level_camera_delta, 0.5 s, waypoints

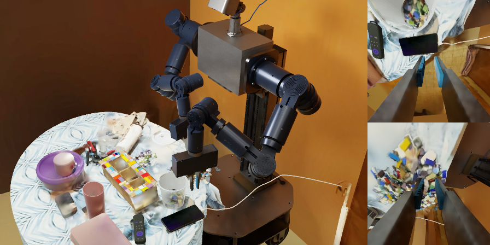R 26 1221 1582, 12 99 -9, 71 -3 70, 19. L 40 1116 1212, 0 100 0, 92 0 40, 17. Camera 1279, 0 56 83, 100 0 0

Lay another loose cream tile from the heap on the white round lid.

R564525422503524506499 L500500500500500500499
